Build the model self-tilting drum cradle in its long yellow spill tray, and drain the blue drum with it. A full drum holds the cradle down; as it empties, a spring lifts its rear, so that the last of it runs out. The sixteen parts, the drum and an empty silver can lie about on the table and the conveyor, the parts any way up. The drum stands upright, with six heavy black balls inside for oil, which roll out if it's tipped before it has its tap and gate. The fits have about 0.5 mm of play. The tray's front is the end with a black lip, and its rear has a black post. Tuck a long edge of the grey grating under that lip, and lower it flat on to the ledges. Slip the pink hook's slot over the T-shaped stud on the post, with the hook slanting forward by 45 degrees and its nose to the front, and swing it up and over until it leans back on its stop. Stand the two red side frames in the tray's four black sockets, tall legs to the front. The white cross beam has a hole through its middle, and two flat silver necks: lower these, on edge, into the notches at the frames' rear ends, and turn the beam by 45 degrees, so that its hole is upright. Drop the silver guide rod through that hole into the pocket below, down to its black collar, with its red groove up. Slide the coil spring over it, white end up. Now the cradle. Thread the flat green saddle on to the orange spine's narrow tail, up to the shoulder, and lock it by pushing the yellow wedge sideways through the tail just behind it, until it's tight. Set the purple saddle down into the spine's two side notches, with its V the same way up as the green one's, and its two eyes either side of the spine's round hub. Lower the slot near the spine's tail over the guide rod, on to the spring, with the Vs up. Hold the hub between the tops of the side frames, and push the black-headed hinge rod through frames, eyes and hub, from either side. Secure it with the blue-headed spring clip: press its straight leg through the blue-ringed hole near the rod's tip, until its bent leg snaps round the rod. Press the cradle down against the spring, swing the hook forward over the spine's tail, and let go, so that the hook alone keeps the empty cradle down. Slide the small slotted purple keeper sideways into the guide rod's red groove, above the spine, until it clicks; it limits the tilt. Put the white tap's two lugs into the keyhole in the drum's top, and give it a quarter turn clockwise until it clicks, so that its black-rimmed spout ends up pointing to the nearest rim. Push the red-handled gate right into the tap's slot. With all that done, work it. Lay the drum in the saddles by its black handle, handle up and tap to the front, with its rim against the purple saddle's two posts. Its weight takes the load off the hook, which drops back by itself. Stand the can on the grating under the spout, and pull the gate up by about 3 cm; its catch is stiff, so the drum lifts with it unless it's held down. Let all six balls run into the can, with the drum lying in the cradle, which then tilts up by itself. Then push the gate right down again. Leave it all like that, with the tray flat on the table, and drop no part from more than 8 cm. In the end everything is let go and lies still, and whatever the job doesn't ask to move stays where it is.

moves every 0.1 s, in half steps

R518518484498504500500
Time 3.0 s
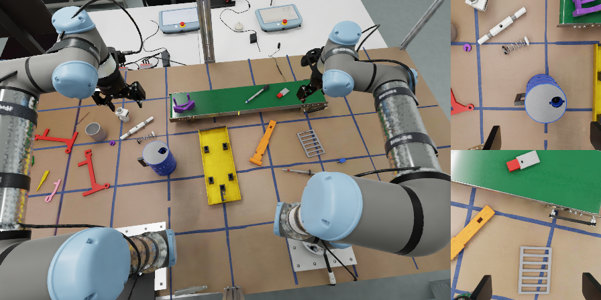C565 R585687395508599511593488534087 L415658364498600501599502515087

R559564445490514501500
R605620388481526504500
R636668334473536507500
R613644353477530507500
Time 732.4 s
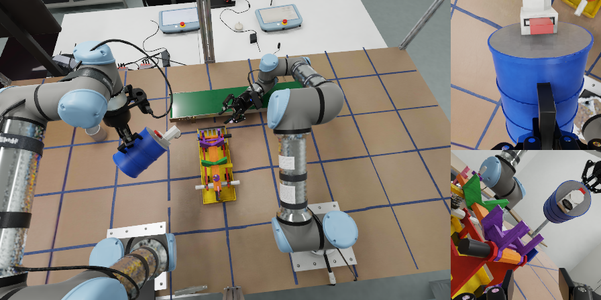C565 R492715390426498433454428553048 L419664333491597479559488420013

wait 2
L502502502500498498490
L509502507500494498490
L522502515500486498490
L539502523498478498490
L556502533496470500490
L576504540494462499490
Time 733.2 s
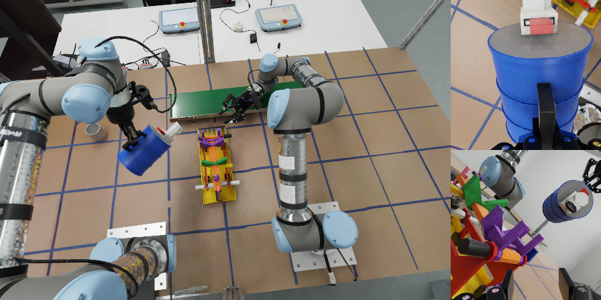C565 R492715390426498433454428553048 L423664336493597478565488425013

L591506546490454501490
L606510552488446502490
L620514553485440504490
L632516553483436506490
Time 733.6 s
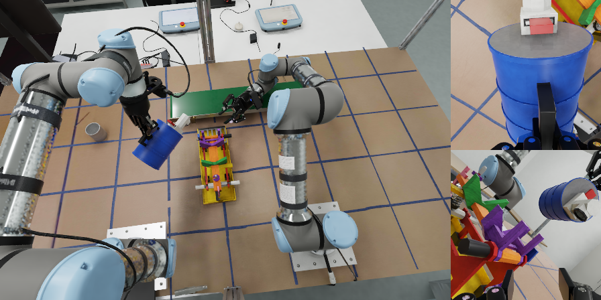C565 R492715390426498433454428553048 L435665342498596473579485441013

L641520552481434508490
L649524547478432511490
L654528543476432513490
L655530535476432517490
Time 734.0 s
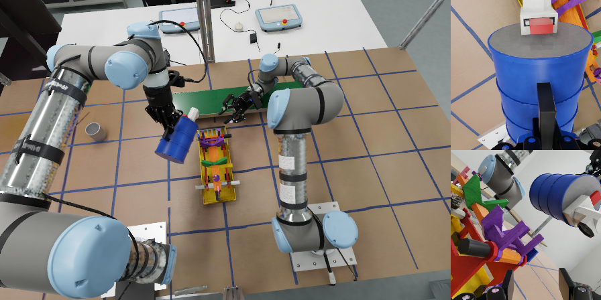C565 R492715390426498433454428553048 L452668348503594465593485467013

L654532529475436519490
L646534522475440521490
L637534517477444521490
L624532511477450519490
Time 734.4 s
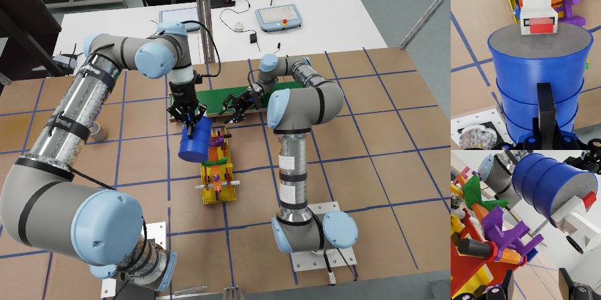C565 R492715390426498433454428553048 L470672351506590457599491493013

L608528507482458518490
L588524503484466516490
L564518500489476511490
L542512499493484507490
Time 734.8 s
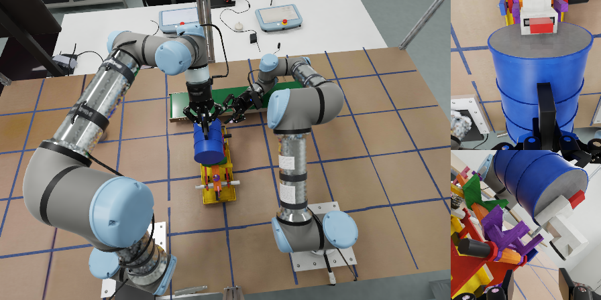C565 R492715390426498433454428553048 L481675352507587451600497509013

L524506499496492503490
L512504500
L506502499
hold
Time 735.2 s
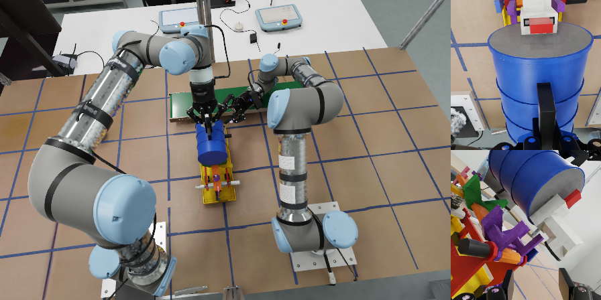C565 R492715390426498433454428553048 L483676352507587450599498512013

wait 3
L500506500
L500512502
L500518502
L500522502
L500522502
L500522500
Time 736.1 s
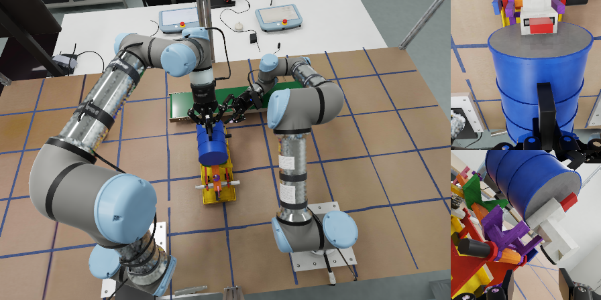C565 R492715390426498433454428553048 L483677352507587450599498512013

L500520500
L498518500
L498516500
L498516500
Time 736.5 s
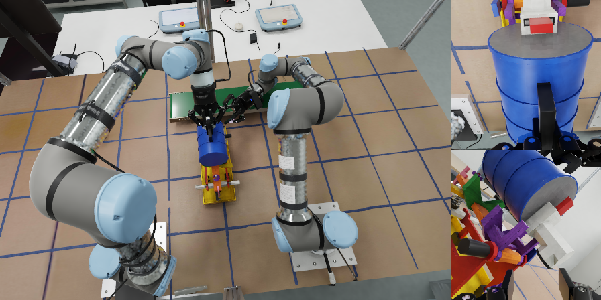C565 R492715390426498433454428553048 L484680352507587450599498512013

L498514500
L498514502500498500490
L498512502
L498512502
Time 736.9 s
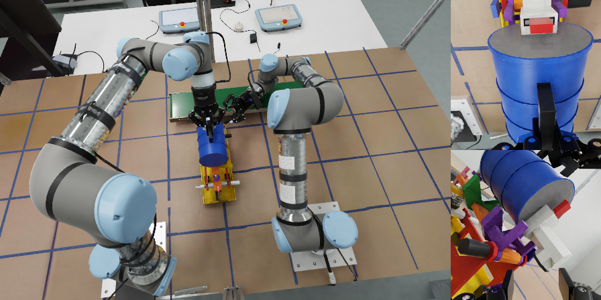C565 R492715390426498433454428553048 L484681352507587450599498512013

L498510502
L498510500
L498510500
L498510500
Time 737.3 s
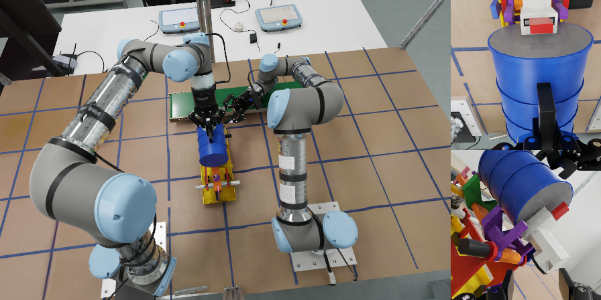C565 R492715390426498433454428553048 L484682352507587450599498512013

L498510502
L498510502
L498510502
L498510502
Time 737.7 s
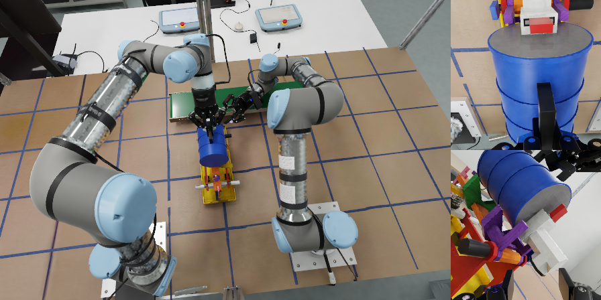C565 R492715390426498433454428553048 L484683352508587450599498512013

L498508500
L498506500
L498504500
hold
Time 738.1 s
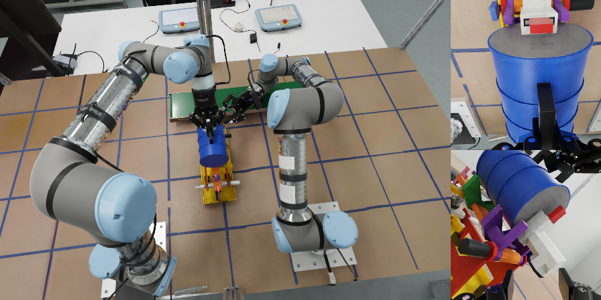C565 R492715390426498433454428553048 L483684352508587450599498512013

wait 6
L500502502
hold
L500504504
L500506504
L500506504
L500508504502500500490
L500508502504500500490
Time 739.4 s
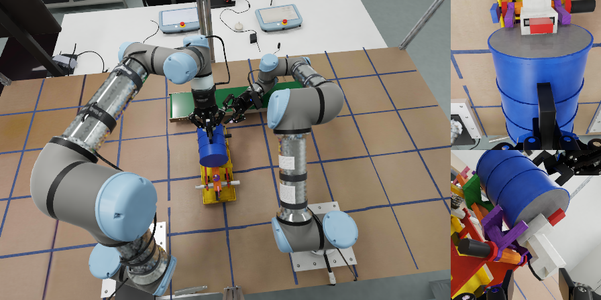C565 R492715390426498433454428553048 L483685353508587451599498512013

L500510502
L500508500506500501490
L502504500
hold
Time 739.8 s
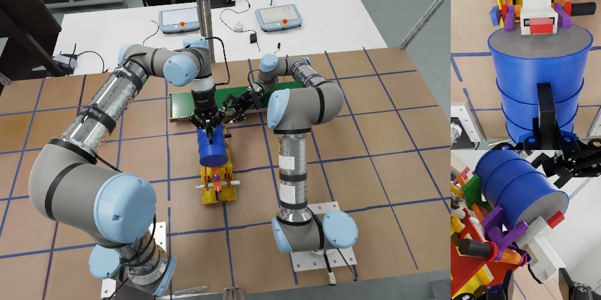C565 R492715390426498433454428553048 L483686353508588452599498513013

hold
hold
hold
hold
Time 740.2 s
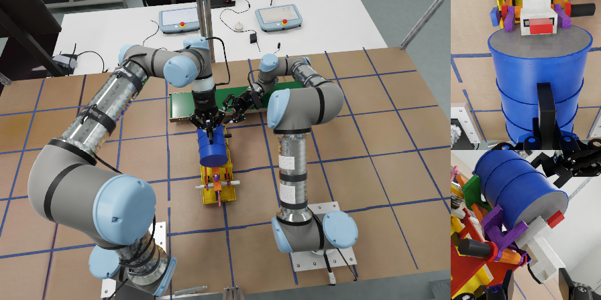C565 R492715390426498433454428553048 L483686353507588453599498513013

hold
hold
L500500500500500500536
L500500500500500500536
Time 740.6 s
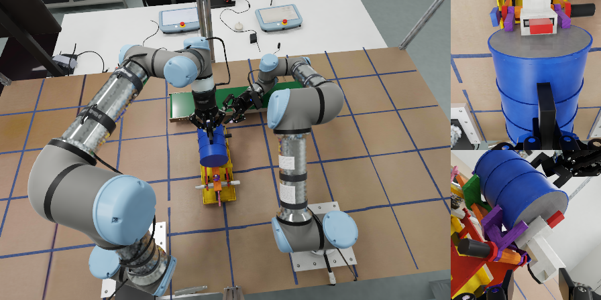C565 R492715390426498433454428553048 L483686353507588453599498512013

L500500500500500500536
L500500500500500500536
L498500498500500500529
L498500498500500500513
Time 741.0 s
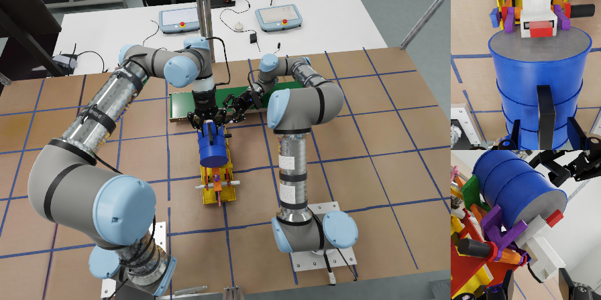C565 R492715390426498433454428553048 L483686353507588453599498512049

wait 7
L499490506
L499480512
L498468518
L497462522
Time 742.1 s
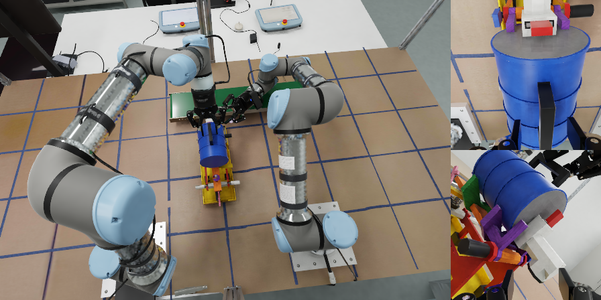C565 R492715390426498433454428553048 L483684354507588453599498512049

L497460524
L497458524
L497458524
L497462522
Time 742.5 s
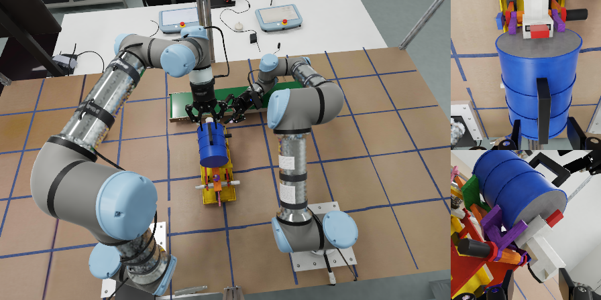C565 R492715390426498433454428553048 L483679356507588453599498512049

L498472516
L500482512
L501492506
L501496504
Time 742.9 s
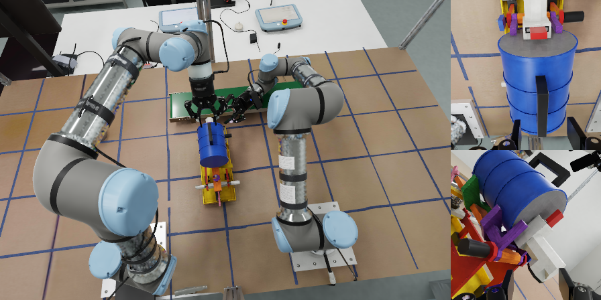C565 R492715390426498433454428553048 L482676358507588453599498512049

hold
hold
hold
hold
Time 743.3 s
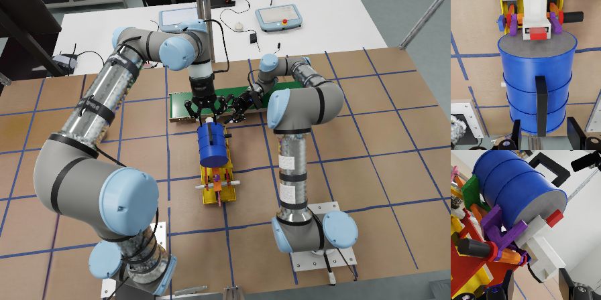C565 R492715390426498433454428553048 L483676358507588453599498512049

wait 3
L480500530
L432500594502500500500
L380500654504500500500
L362502666
L387502633
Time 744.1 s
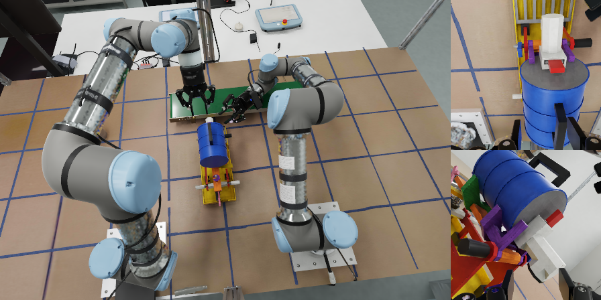C565 R492715390426498433454428553048 L472676373507589454599498512049

L423502587
L456502547
L477500523
L489500511
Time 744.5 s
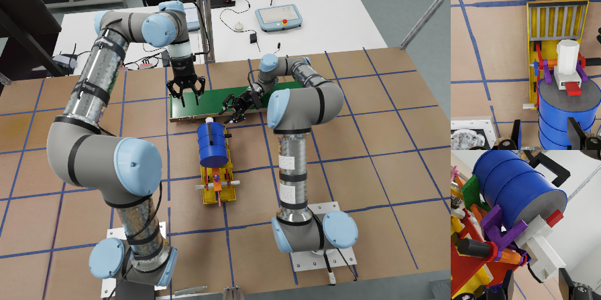C565 R492715390426498433454428553048 L465676381507589455599498512049

L496500503
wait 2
L504500497
L504500497
L504500497
L502500496
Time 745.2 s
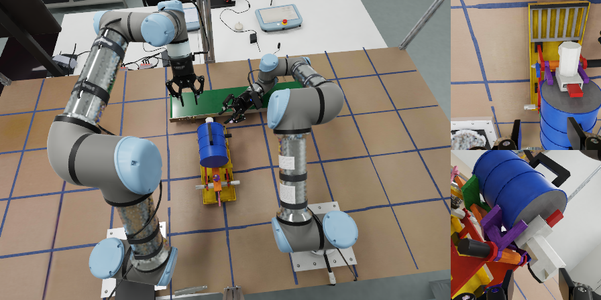C565 R492715390426498433454428553048 L464676381507589455599499512049

hold
hold
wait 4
L482506514
L434524546498496502500
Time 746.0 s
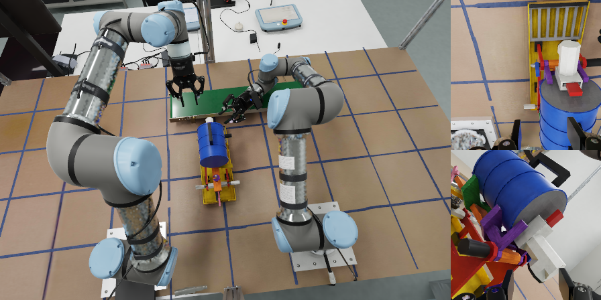C565 R492715390426498433454428553048 L464676381507589455599498512049

L356554591492492503500
L262590632485488504500
L286580612485488504500
L211608621479486503500
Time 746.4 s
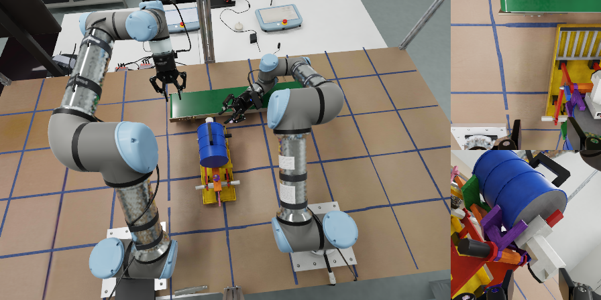C565 R492715390426498433454428553048 L443684394508587451599500516049

L276584585484488502500
L197612583480486500500
L263590557484488498500
L184620545478484495500
